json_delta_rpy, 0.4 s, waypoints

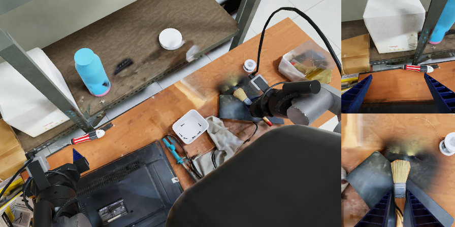R 279 -412 28, 54 6 -84, 10 -99 0, 33. L 445 216 162, 82 -13 -56, -17 -99 -2, 103. Camera 146 29 922, 28 -20 -94, -58 -82 0

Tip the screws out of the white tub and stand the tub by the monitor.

{"right": {"position": {"x": 0.3, "y": 9.4, "z": 26.2}, "rotation": {"roll": 0.5, "pitch": -4.1, "yaw": 0.7}, "grip": 0.33}}
